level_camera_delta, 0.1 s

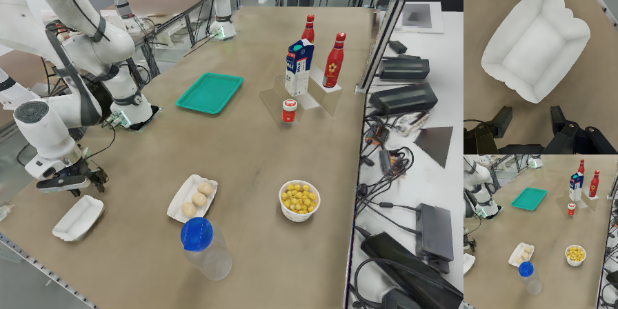R -596 616 393, -21 98 -5, -94 -22 -28, 60. Camera 642, -9 76 65, 99 11 0

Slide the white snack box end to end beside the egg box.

R481502495501482494505
